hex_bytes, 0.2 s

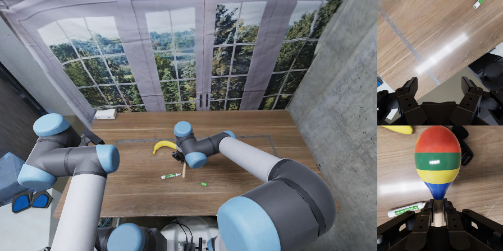R -26 849 438, 0 100 -1, 100 0 -7, 14. L -390 654 306, -1 100 1, 82 1 -58, 70. Camera 956, -1 78 63, 100 1 0

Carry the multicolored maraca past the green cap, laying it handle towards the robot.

830AE980680080E7C1FFD9A98AD8D77FE7FA666545
